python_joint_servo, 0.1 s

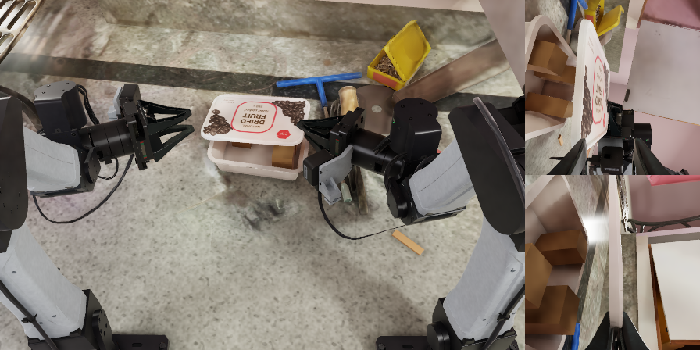R joints 11 102 25 65 -46 -92, 341 -56 120, 52 84 -16, 20 6 98, 5. L joints 9 100 33 40 74 -75, 344 141 135, 39 -91 -12, 23 -4 97, 30. Camera -120 -10 730, 52 3 -85, 1 -100 -3
right.servo_j([0.199, 1.781, 0.429, 1.129, -0.803, -1.600])
right.gripper.move(0.005)
left.servo_j([0.159, 1.743, 0.569, 0.705, 1.293, -1.316])
left.gripper.move(0.030)

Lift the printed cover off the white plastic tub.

right.servo_j([0.194, 1.817, 0.395, 1.289, -0.828, -1.456])
right.gripper.move(0.000)
